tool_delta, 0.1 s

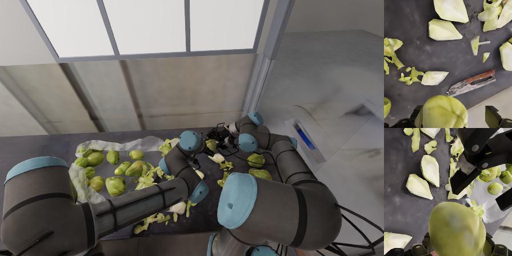R 96 752 610, -62 77 15, -72 -64 26, 71. L 54 730 561, 23 83 51, -82 -13 56, 87. Camera 974, -1 71 70, 100 1 0

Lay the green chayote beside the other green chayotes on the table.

R499501498500500500460 L502500500500500500501
